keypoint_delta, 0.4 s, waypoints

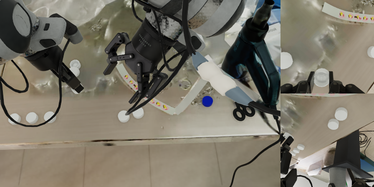R -105 552 311, -61 72 -34, 64 18 -75, 87. L -244 652 381, 27 96 -11, 65 -27 -71, 29. Camera 700, -9 88 47, 99 10 0

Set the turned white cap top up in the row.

R503515487463420540428479528 L464476487560458509601455466
